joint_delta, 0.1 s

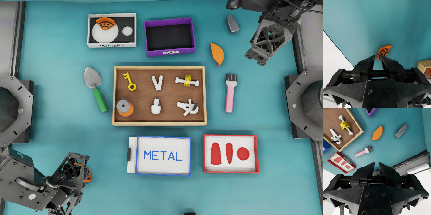R joints -30 -16 37 0 69 5, 124 -248 153, 0 0 -100, 82 -57 0, 12. L joints -39 9 36 -1 44 157, -198 219 23, -1 0 -100, 96 -26 -1, 18. Camera -128 -3 673, 20 0 -98, -2 -100 0

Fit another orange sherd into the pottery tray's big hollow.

R500500500500500500499 L501503500500501503500
